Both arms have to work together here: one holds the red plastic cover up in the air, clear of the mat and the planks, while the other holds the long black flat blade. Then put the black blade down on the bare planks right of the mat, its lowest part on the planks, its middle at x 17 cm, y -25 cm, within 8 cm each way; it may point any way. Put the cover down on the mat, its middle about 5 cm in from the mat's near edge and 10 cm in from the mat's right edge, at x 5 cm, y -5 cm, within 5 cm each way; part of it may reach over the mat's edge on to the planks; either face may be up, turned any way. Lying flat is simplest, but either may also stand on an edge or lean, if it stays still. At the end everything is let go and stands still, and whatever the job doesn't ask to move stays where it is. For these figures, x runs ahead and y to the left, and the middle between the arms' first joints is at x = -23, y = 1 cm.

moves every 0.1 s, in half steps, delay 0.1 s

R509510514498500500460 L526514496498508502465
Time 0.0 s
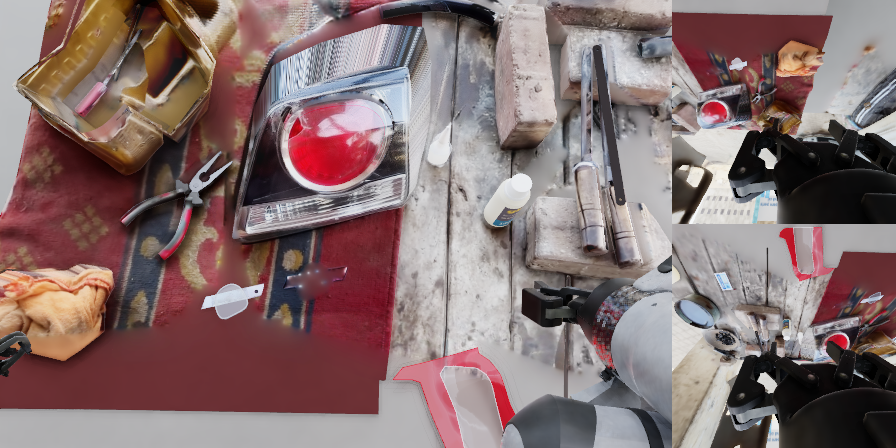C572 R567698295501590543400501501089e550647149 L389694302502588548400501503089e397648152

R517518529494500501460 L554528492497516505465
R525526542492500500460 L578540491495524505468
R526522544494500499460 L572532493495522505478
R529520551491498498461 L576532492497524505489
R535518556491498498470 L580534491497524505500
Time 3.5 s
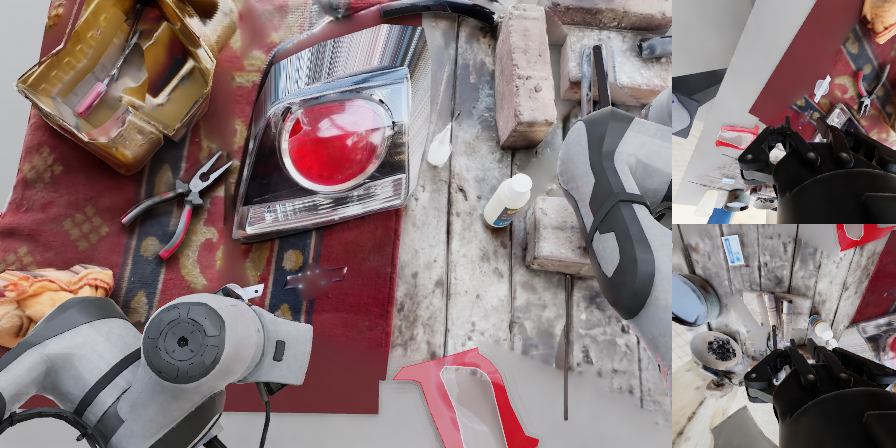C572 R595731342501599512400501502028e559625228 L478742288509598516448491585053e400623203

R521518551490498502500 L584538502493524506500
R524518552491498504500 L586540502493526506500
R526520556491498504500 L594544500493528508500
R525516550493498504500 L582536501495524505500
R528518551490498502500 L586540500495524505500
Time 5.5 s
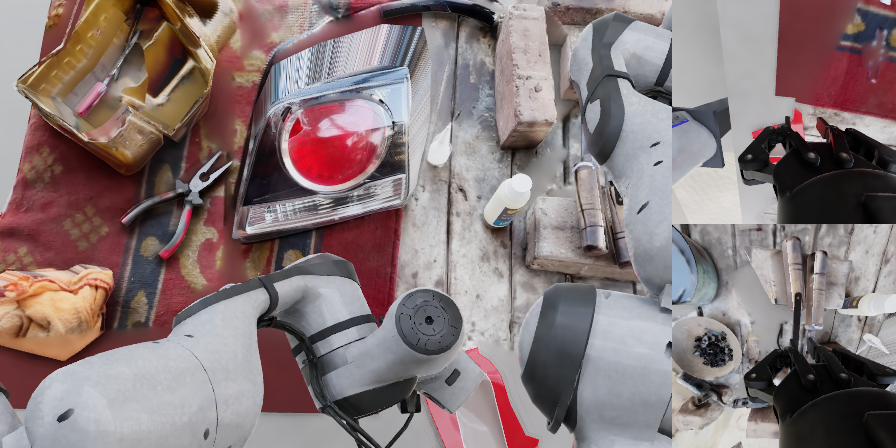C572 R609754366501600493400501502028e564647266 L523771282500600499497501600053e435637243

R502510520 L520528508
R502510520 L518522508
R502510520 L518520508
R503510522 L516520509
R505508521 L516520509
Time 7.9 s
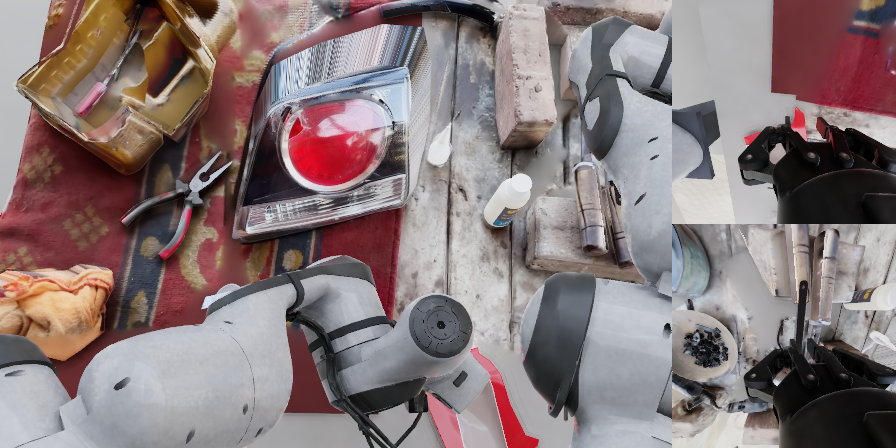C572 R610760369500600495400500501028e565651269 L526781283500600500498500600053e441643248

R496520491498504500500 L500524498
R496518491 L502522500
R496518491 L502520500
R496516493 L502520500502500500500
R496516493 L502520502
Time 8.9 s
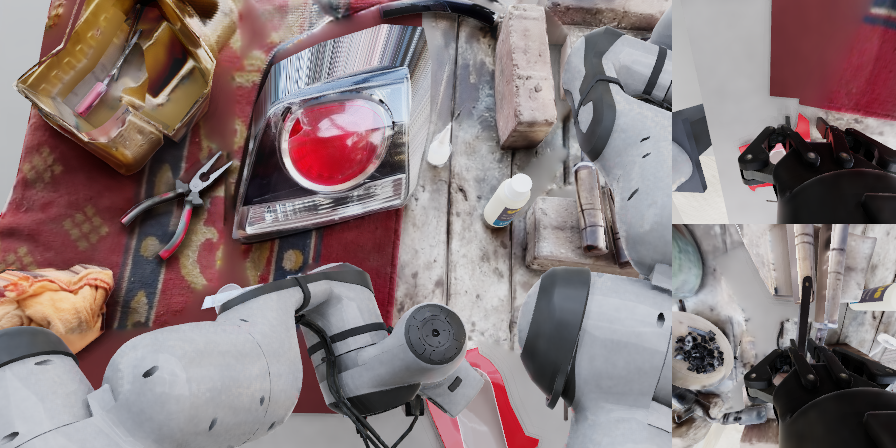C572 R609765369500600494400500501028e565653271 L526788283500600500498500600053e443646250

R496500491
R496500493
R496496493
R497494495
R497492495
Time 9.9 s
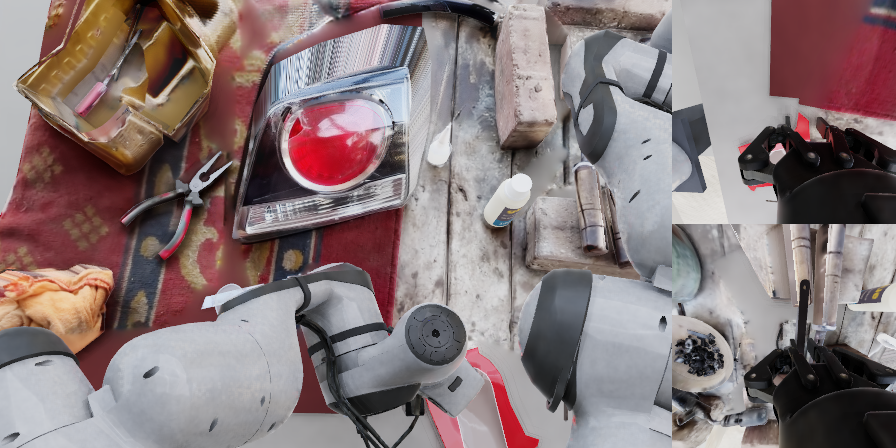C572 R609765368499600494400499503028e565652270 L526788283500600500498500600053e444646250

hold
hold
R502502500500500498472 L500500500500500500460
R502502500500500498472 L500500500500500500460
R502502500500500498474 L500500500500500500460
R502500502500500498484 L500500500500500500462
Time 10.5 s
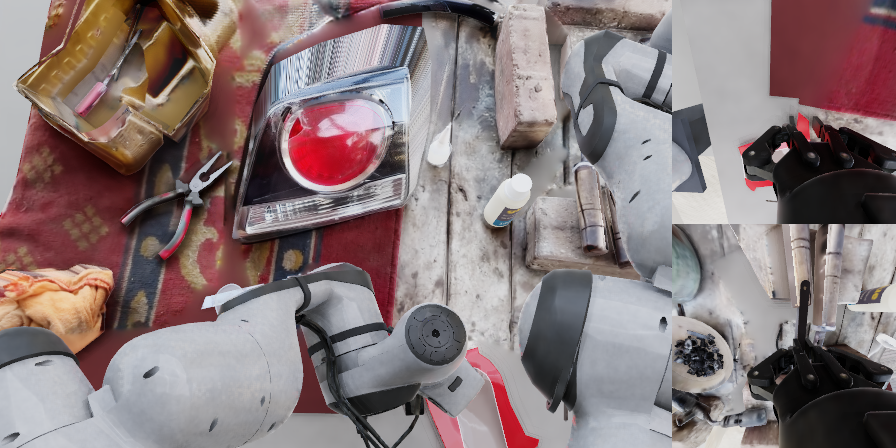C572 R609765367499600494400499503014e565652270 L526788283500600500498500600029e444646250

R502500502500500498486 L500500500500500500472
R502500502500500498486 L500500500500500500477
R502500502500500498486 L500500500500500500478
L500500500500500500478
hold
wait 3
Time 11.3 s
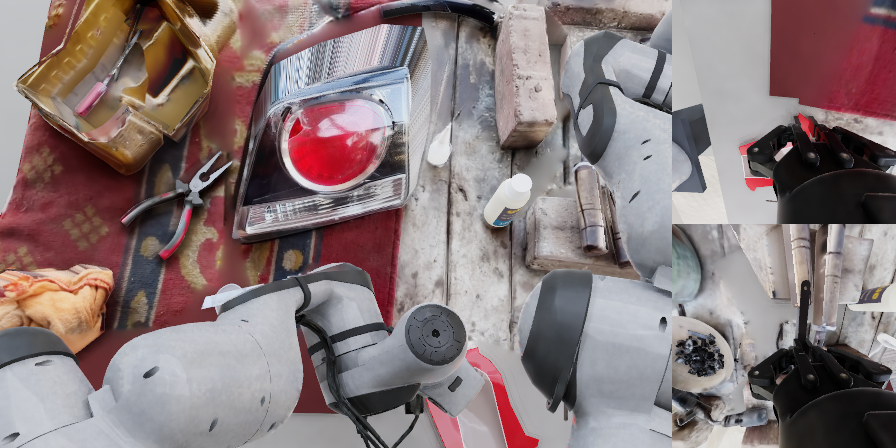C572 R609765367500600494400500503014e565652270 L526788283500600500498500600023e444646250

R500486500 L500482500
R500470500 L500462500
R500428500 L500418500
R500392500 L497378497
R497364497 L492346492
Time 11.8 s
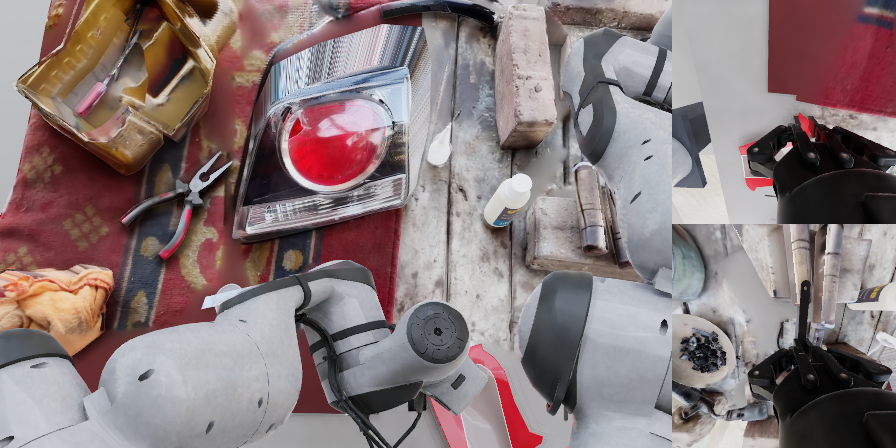C572 R609762368501600495400501503014e565650269 L527784284501600502498499600023e442644248

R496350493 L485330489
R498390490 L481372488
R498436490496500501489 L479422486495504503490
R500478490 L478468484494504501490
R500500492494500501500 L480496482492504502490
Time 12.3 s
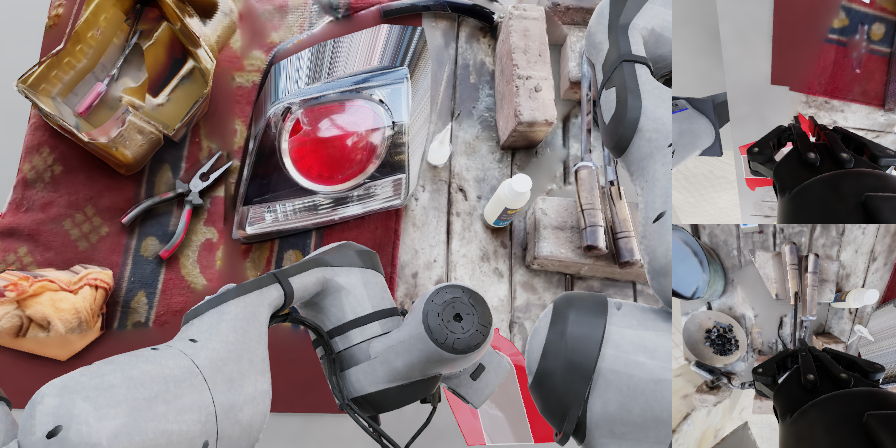C572 R609741369501600497400501503000e564644263 L528760285501600504496496600023e435635241

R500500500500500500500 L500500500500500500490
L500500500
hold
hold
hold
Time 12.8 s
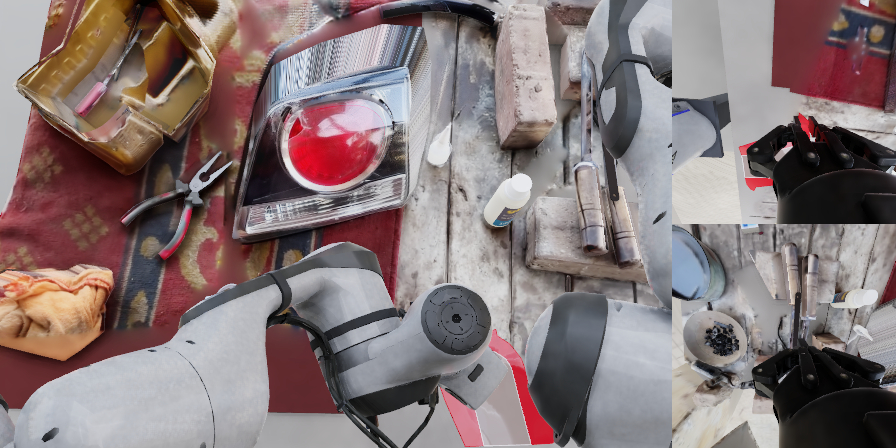C572 R609741369501600497400501503000e564644263 L528761285500600504496496600023e434635240

R498530498498502500522
R495556495498502502522
R492576493497502503519
R493578497498502502510
R492556502
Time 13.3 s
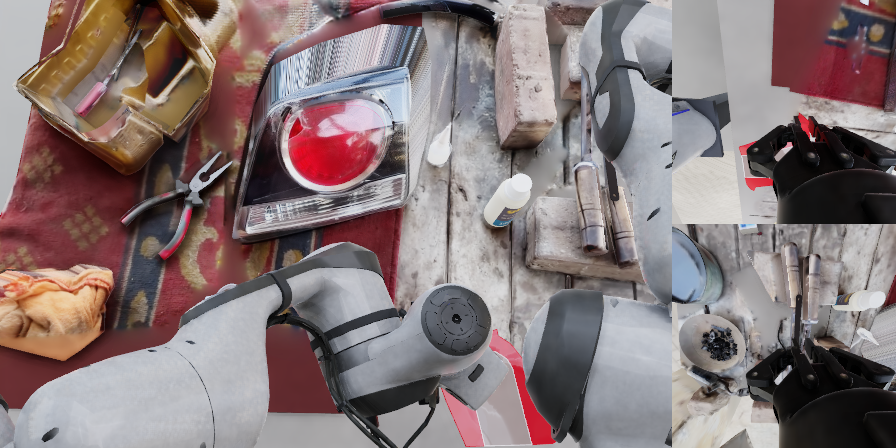C572 R609748367501600494400501503022e564645264 L528761285501600504497496600023e434635240

R493544506
R492536508
R492534508
R491534506503502505500
R491532506503502505500
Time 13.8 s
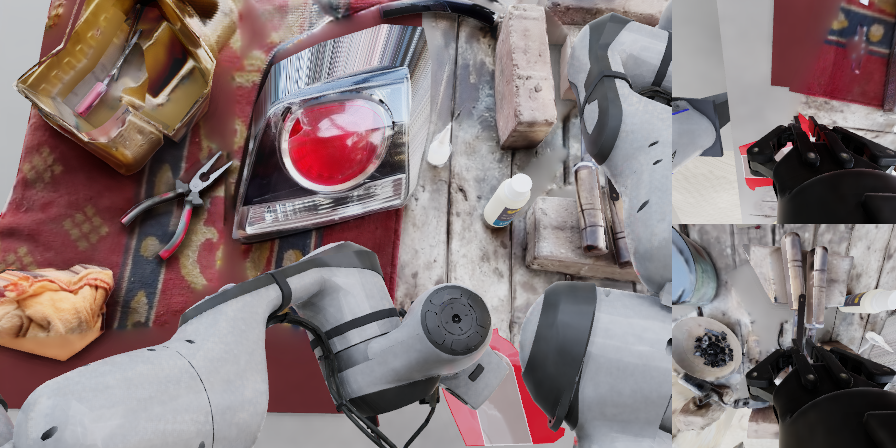C572 R609755366502600494400502503022e564647267 L528761285501600504496496600023e434635241

R492530508503502505500
R490528508503502505500
R490526510503502505500
R488524511503502505500
R488518511504502507500
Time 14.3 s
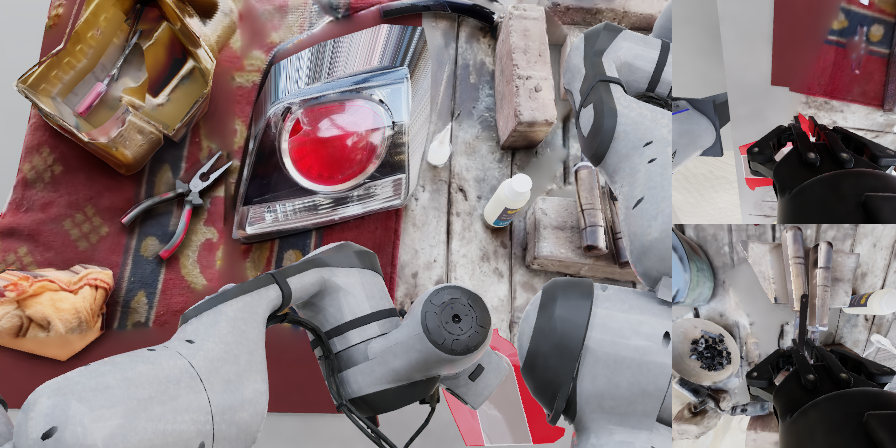C572 R609759366502600493400503503022e564649268 L528761285501600504496496600023e434635241

R490514510506502507500
R490510510506502507500
R490508510505502505500
R490508508503502505500
R490508508503502505500
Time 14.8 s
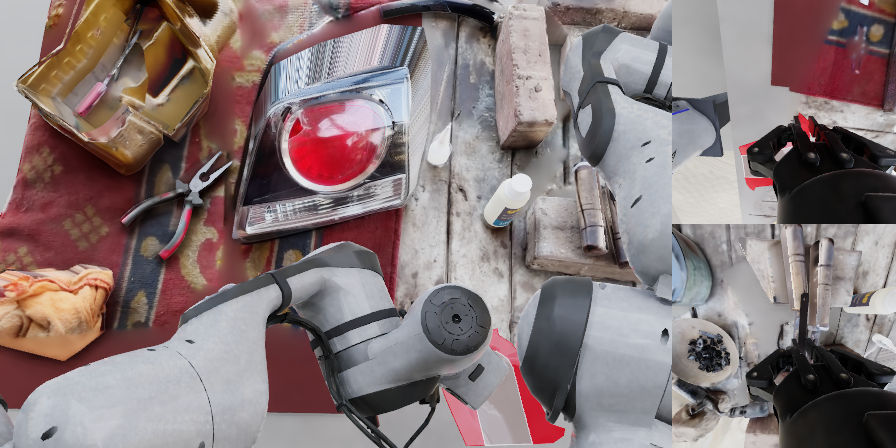C572 R608760366502600493400502503022e564649268 L528761285501600504496496600023e434635241

R492508508503502505500
R497506505
R500504502
hold
hold
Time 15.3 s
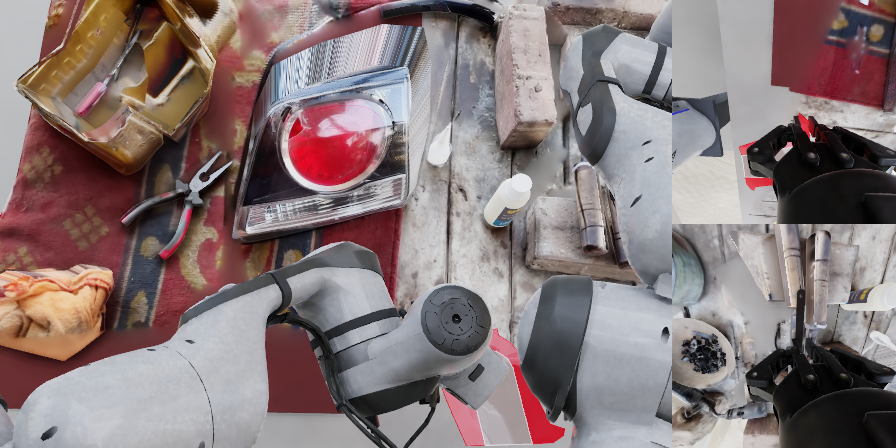C572 R607761367500600495400500505022e564649268 L528761285501600504496496600023e434635241

hold
hold
hold
hold
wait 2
R500504500
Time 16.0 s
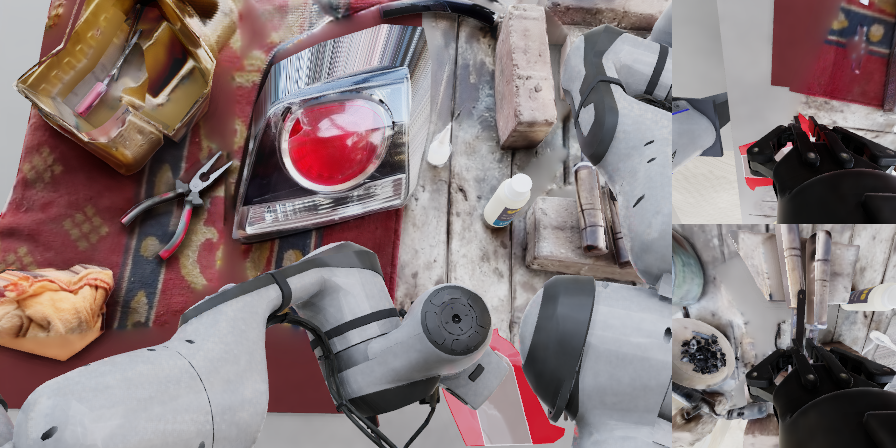C572 R607761367499600495400500504022e565650268 L528761285501600504496496600023e434635241

R500510500
R500516500
R500518500
R502520500
R502520500
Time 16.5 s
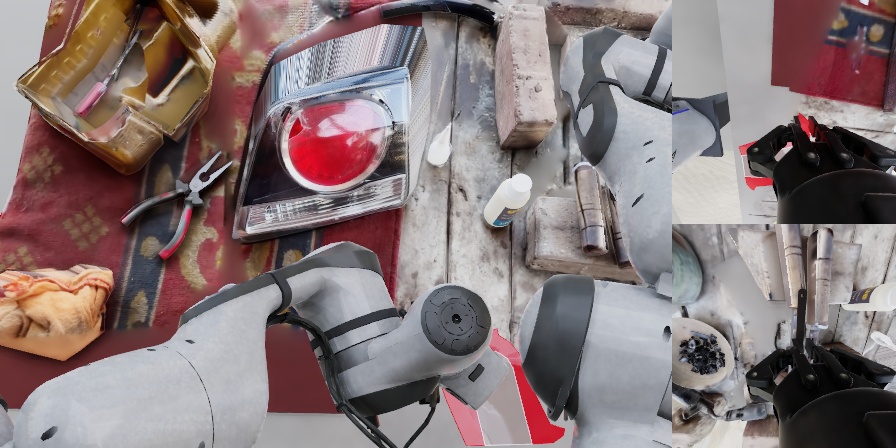C572 R607762367500600495400500504022e565650269 L528761285501600504496496600023e434635241

R502520500
R500518500
R500514500
R500510500
R500506500
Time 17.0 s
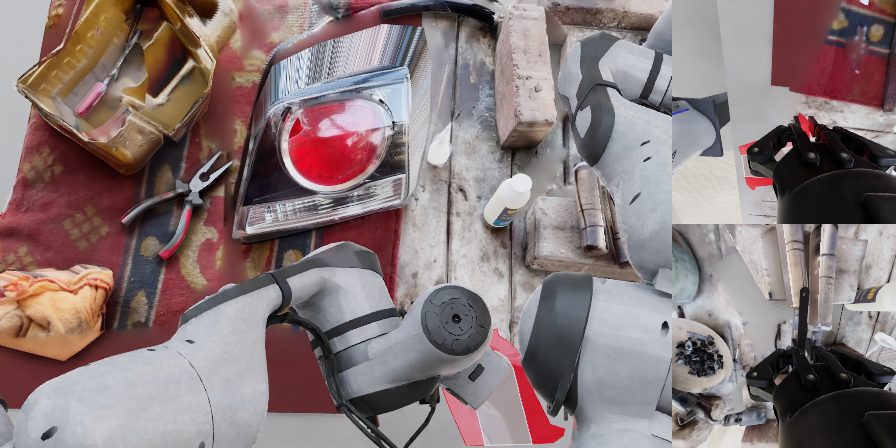C572 R607765367500600495400500504022e565651269 L528761285501600504496496600023e434635241

R500504500
hold
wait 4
R500500498500498500478
R500500498500498500478
R500500498500500500480
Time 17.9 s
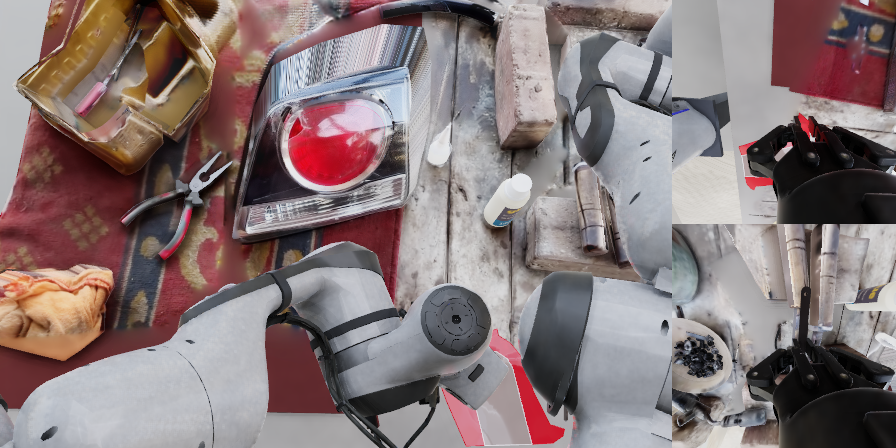C572 R608765367500600495400500504014e565651270 L528761285501600504496496600023e434635241

R496500499500500500486
R496500499500500500486
R498500498500500500486
hold
hold
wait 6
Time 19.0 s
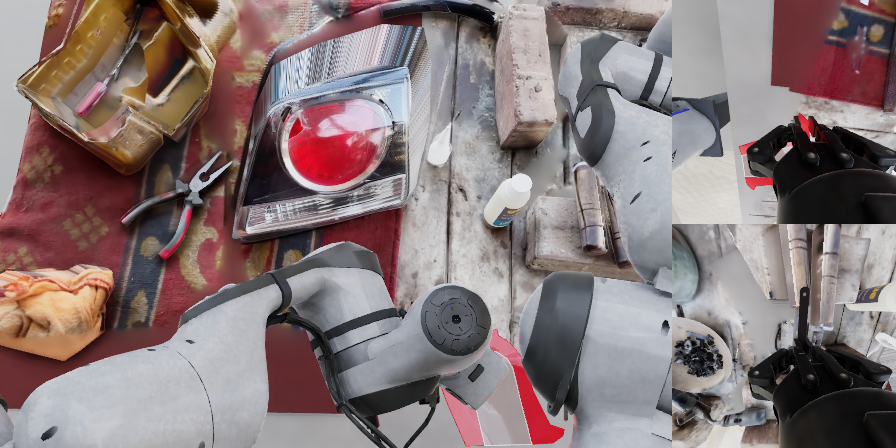C572 R608765367500600495400500504014e565651270 L528761285501600504496496600023e434635241

hold
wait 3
R500490498
R500480498
R500454498
R500428498
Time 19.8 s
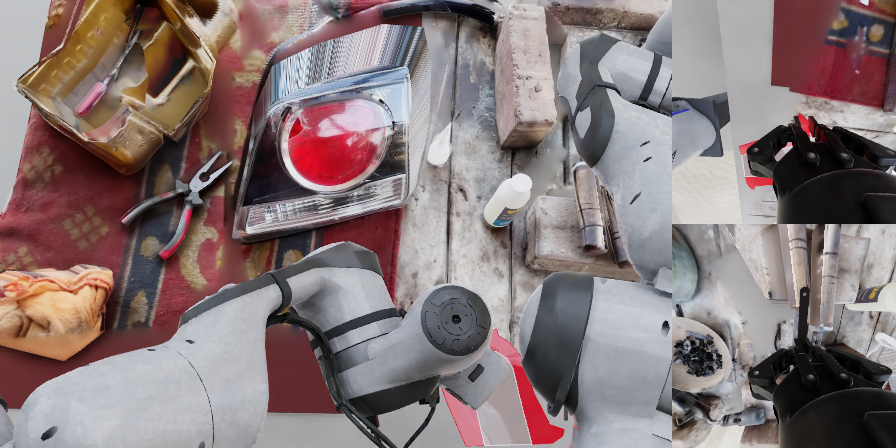C572 R607765368500600495400500503014e565650269 L528761285501600504496496600023e434635241

R502400498
R501382496
R505374497
R508374498
R512408497495500495490
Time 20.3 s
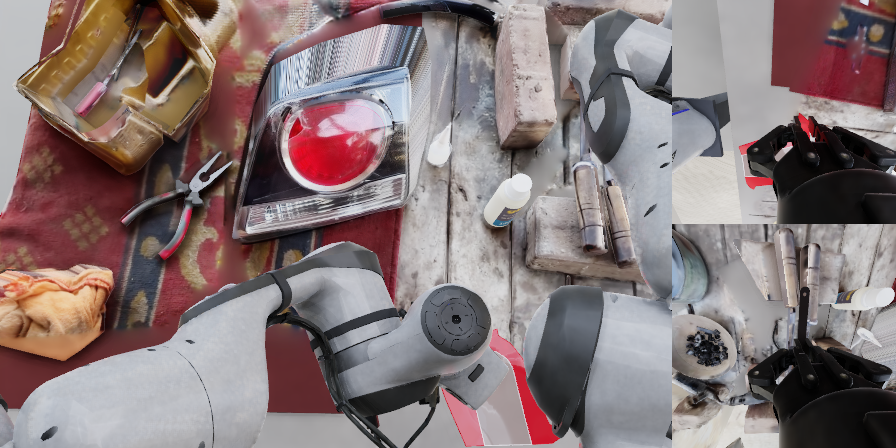C572 R605748368497600497400497503014e564645264 L528761285501600504496496600023e434635241

R518442498494502493490
R520470498494502493490
R520484500492502493490
R520486500492502493490
R520486500494502493490
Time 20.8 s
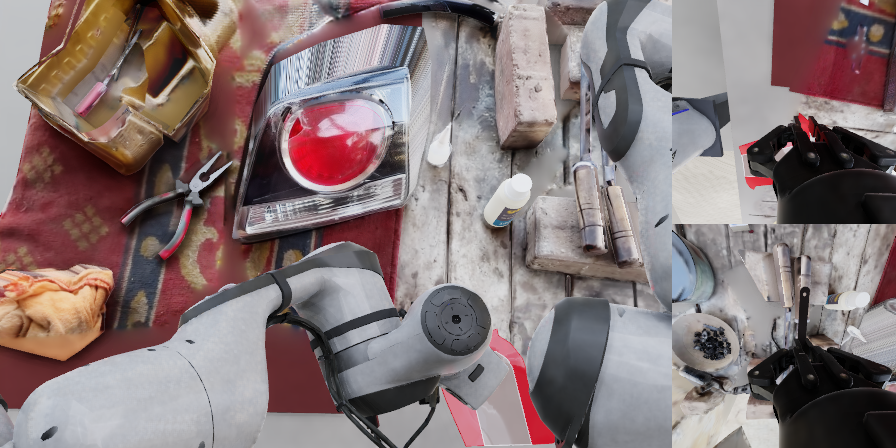C572 R605743367497600497400497503014e564643262 L528761285501600504496496600023e434635241

R519486504496502493490
R514492507497502495490
R508498507
R501502506
R499506504
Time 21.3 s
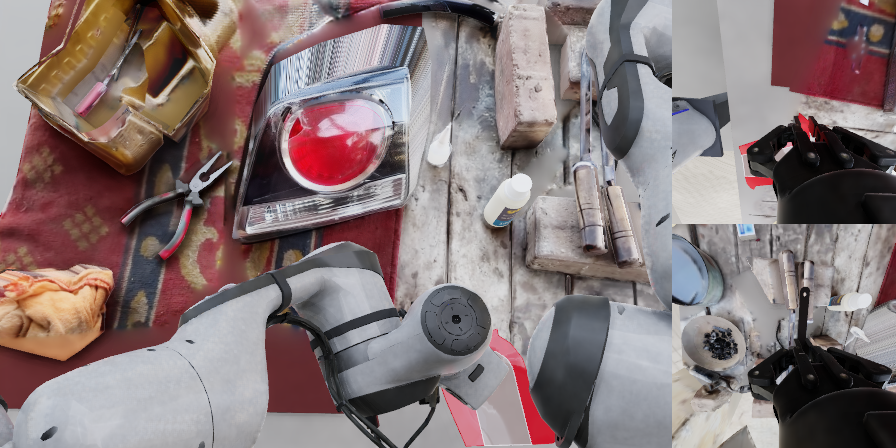C572 R608740367500600495400500504014e564644262 L528761285501600504496496600023e434635241

R498504502
hold
hold
R502496498
hold
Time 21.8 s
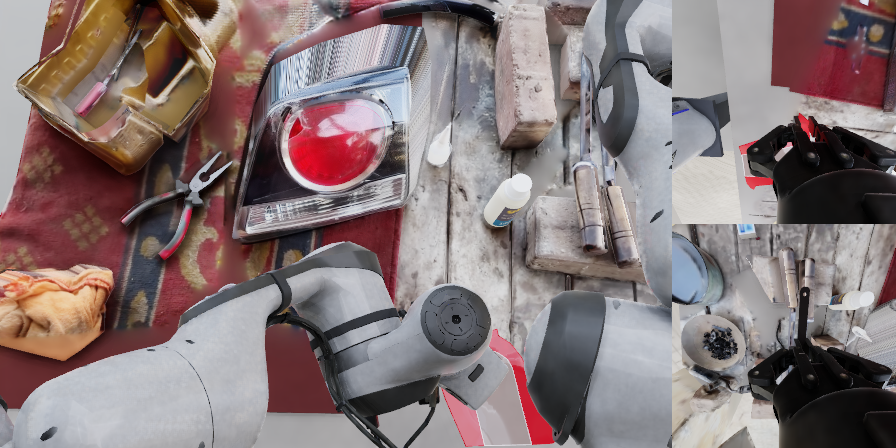C572 R608741368500600494400500504014e564644263 L528761285501600504496496600023e434635240

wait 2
R497498497
R497498497
R497498497
R478500474 L484502501
R457500452502500502490 L466504505
R440500431 L453506508
R448498440 L459504509
R444498432508500500490 L455502510498502498490
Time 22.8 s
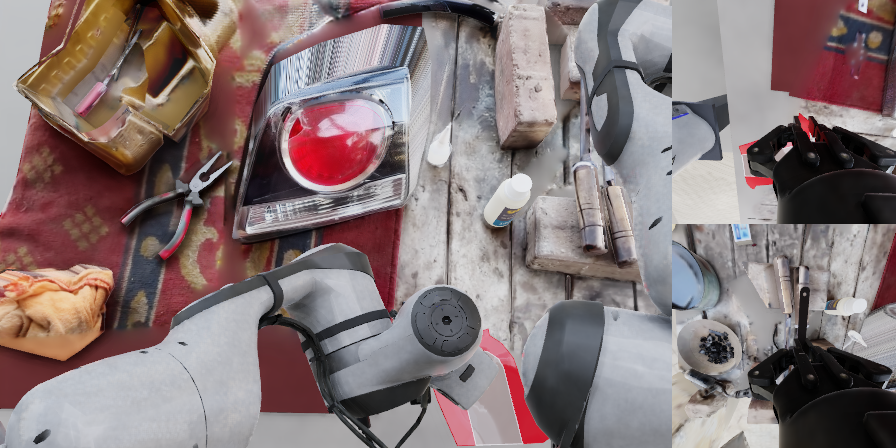C572 R602741362499600493400499504014e562641259 L523762286500600505495495600023e432634240

R443500426510500500490 L453502508
R437502416510500498490 L448504507
R448502431508500498490 L460502505
R443500428508500498490 L460502503
R441500427510502500490 L458502503
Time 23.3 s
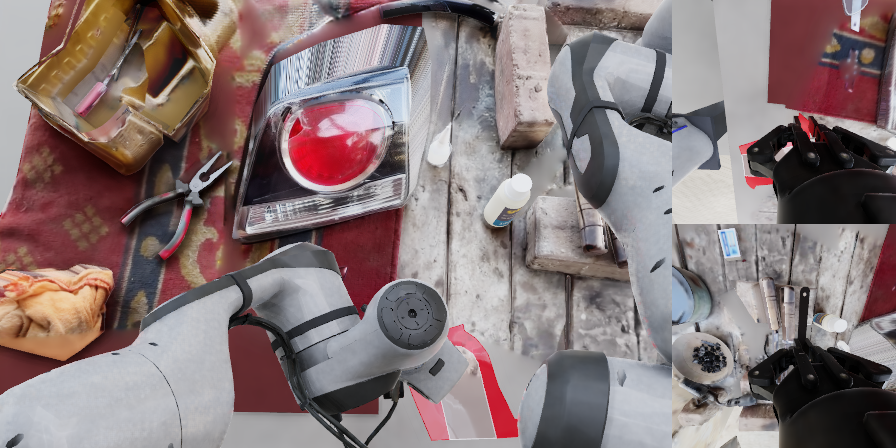C572 R593741352499600494400500503014e559633248 L515763287499600504496496600023e429632238

R434502420510502500490 L450502505496502499490
R447502436510502500490 L462502504
R444500432510500500490 L460502505
R442500429510500500490 L458502505
R434502422510500500490 L452504504497504497490
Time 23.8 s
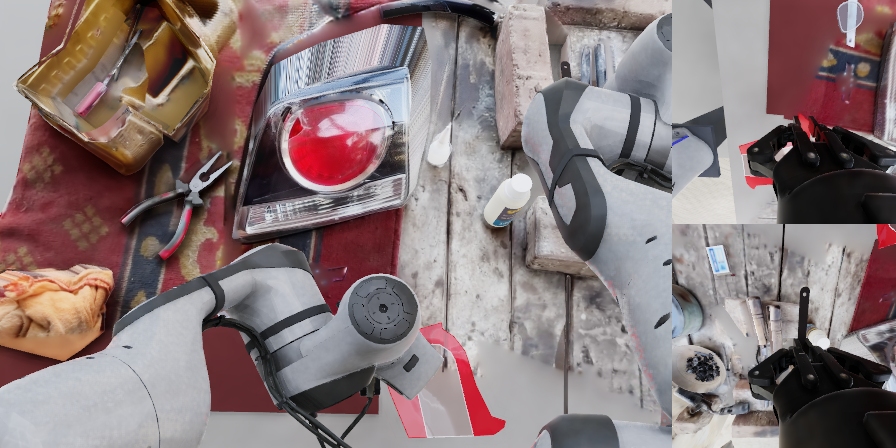C572 R584742341499600496400499504014e557628237 L507764288498600504496496600023e426630236

R448500438510500498490 L462502504
R445498436510500498490 L460500505
R442498433510502500490 L458500505
R436500424510502500490 L452502506495502497490
R450500439510502500490 L462502506
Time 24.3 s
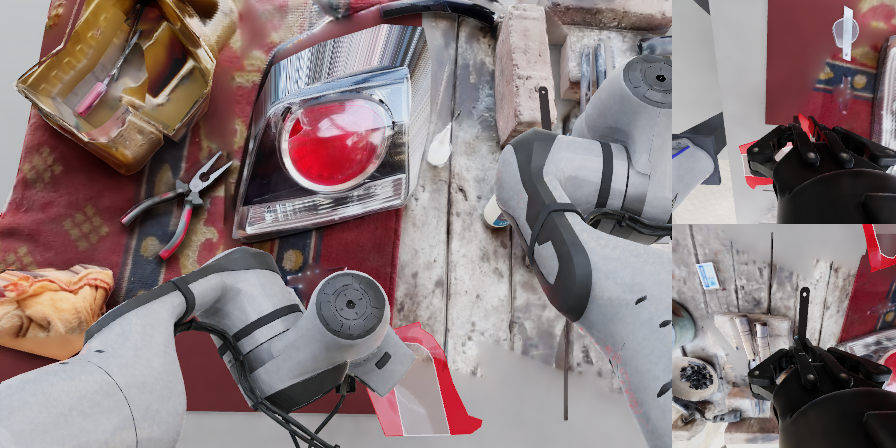C572 R574742330499600497400499504014e556624226 L499765289498600503497497600023e423628234

R447498436512500499490 L460502507
R444498432512500499490 L459502507
R437500426512500497490 L452502506
R450500441510502498490 L462500506
R450508439512502499490 L460502507
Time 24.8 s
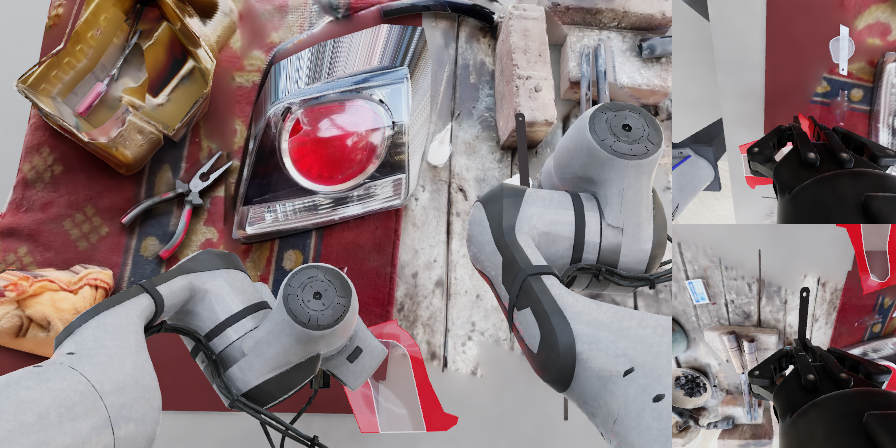C572 R564743319499600499400499504014e555622215 L491766290498600502497498600023e420627232

R448518438512502499490 L459502507
R442526431512502499490 L452506506
R456520446512500499490 L464504506
R458532450510500500490 L464508506
R463546453510500500490 L462512506497502497490
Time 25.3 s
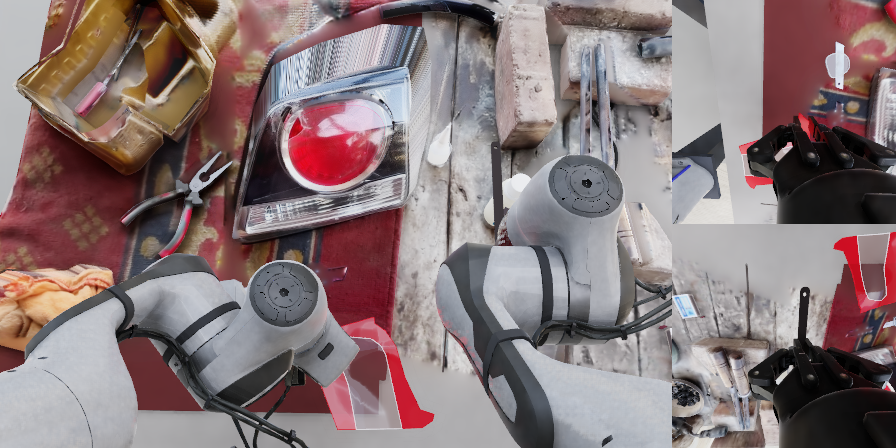C572 R556747309499600501400499504014e555622206 L483767291498600502497498600023e417626231

R459562452508502498490 L459518507
R468550464508502498490 L469514507
R471558470508502498490 L471520508
R476568476508502500490 L473526506
R476584476506500501490 L469534507
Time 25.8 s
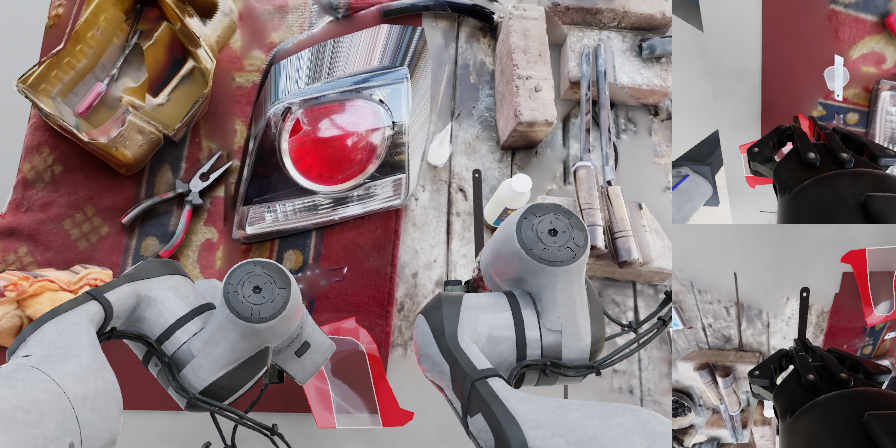C572 R550757302499600503400499504014e554622206 L476770292499600501497499600023e416626231

R482570483 L477530507
R481576486 L481538508
R479582488 L486546509
R474590485 L486552511
R479576486 L488546511
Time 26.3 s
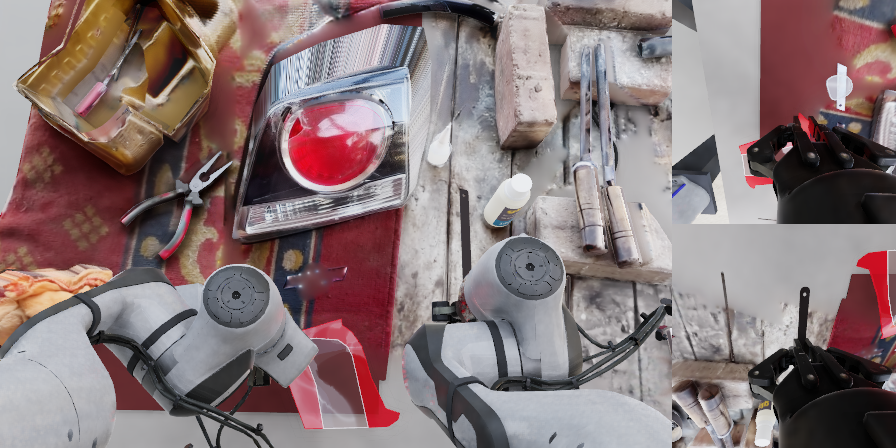C572 R548768299499600504400499503014e553622214 L472775292499600501496499600023e416626233

R479570488 L492546512
R482560492 L494542511
R482556492504506501490 L496538511
R484550491504506501490 L496536511
R486544491502504502490 L498532511
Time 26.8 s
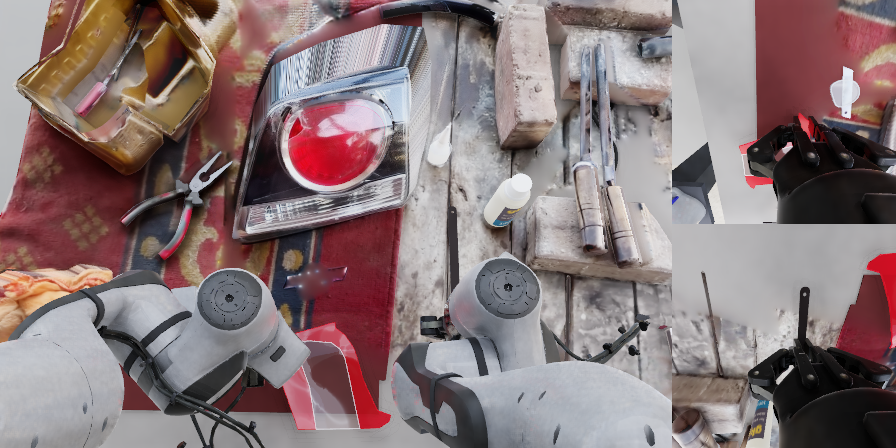C572 R545780296500600504400500503014e551624226 L470781292500600501497499600023e418628238

R488536492 L498528511
R489530496 L500524508
R489526498505504503490 L500522508
R489524498505504503490 L502522508
R489522498504504501490 L502522508
